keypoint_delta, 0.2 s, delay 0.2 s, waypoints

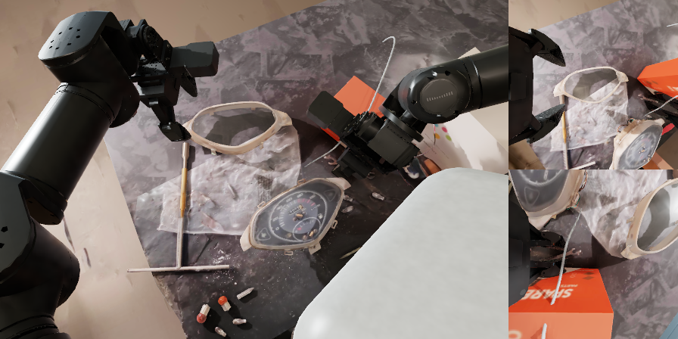R 196 757 269, -2 98 20, 63 -15 76, 19. L -129 700 353, 29 96 -2, -7 0 -100, 92. Camera 772, 0 95 32, 100 0 0

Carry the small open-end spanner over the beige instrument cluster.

R499500500512498513491502487 L501500500500501505498501496
